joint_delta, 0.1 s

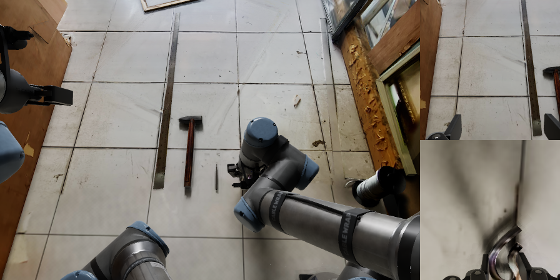R joints -41 -98 -135 -37 90 -136, 361 -92 21, 0 1 -100, -7 100 1, 35. L joints -44 -52 -111 -85 71 41, 369 363 430, 47 2 -88, 1 -100 -2, 88. Camera 41 18 892, 46 1 -89, 2 -100 -1

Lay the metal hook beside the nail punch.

R501494499503497501539 L500500500500500500499
